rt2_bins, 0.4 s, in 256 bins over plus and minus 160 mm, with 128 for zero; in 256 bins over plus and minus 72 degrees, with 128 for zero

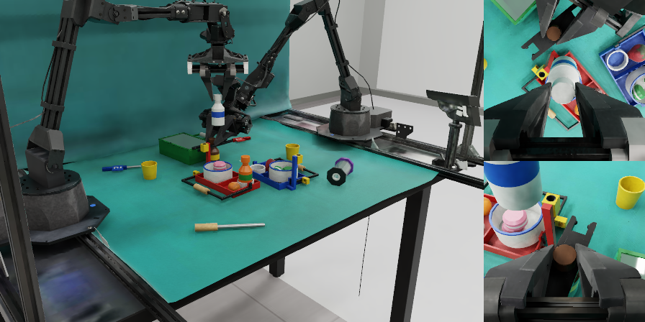R 104 -5 80, -34 84 -42, 93 38 0, 20. L 67 2 212, 12 -7 -99, -59 -81 -1, 21. Camera -876 703 463, 72 -60 -35, -64 -77 0

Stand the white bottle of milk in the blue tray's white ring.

0 128 128 128 128 128 128 208 87 96 75 129 128 119 214
